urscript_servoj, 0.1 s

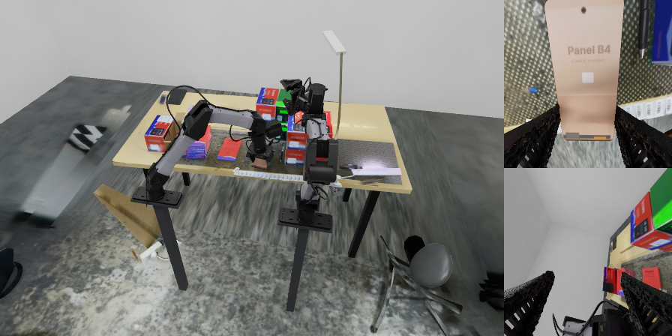R joints 6 62 50 15 -41 79, 340 -163 366, 69 72 3, 18 -13 -98, 94. L joints -58 132 110 -60 -7 -49, 270 -86 36, 16 -5 -99, -17 -99 2, 70. Camera -817 -261 976, 73 15 -66, 20 -98 0
servoj([0.1068, 1.0865, 0.8717, 0.2667, -0.7126, 1.3859]) # right
rq_move(1) # right
servoj([-1.0151, 2.3093, 1.9225, -1.0496, -0.1160, -0.8484]) # left
rq_move(65) # left

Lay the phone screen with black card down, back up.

servoj([0.1026, 1.0869, 0.8543, 0.2513, -0.6909, 1.4019]) # right
rq_move(0) # right
servoj([-1.0206, 2.3370, 1.8844, -1.0444, -0.0933, -0.8478]) # left
rq_move(93) # left
